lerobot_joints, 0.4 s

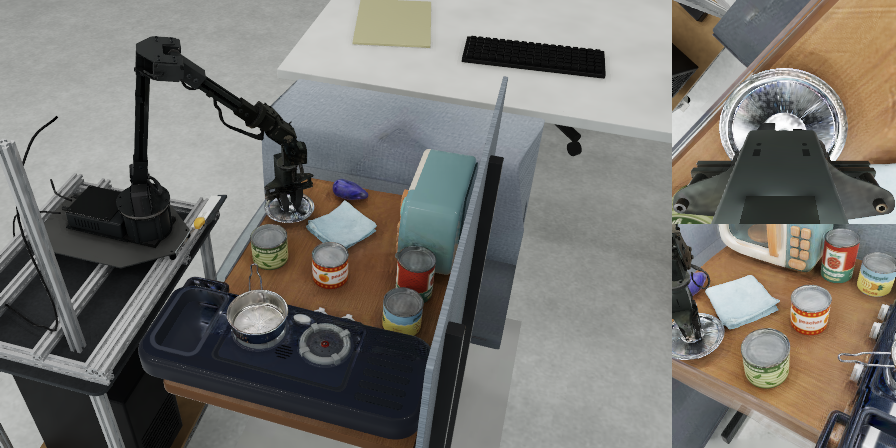R joints 30 10 34 -1 46 -104, 241 138 34, -1 -1 -100, 71 70 -1, 13. Camera 658 -913 956, -22 72 -66, 96 29 0
{"j1.pos": 30.0, "j2.pos": 9.9, "j3.pos": 33.6, "j4.pos": -0.7, "j5.pos": 46.5, "j6.pos": -104.4, "grip.pos": 25}

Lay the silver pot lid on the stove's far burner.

{"j1.pos": 30.0, "j2.pos": 8.7, "j3.pos": 34.1, "j4.pos": -0.3, "j5.pos": 45.7, "j6.pos": -104.0, "grip.pos": 0}
